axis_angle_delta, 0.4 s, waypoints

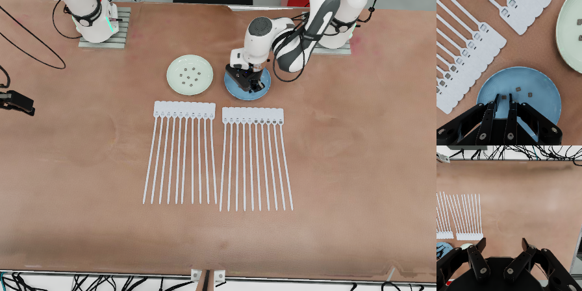R 579 -482 409, -9 0 -100, -3 -100 1, 89. L 269 154 20, 2 0 -100, -77 -64 -2, 28. Camera 860 20 1022, -31 1 -95, -2 100 1

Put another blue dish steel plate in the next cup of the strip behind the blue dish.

left position: -0.1 0.3 -0.3; rotation: 0.11 -0.57 0.82 1.2; gripper: 2.7
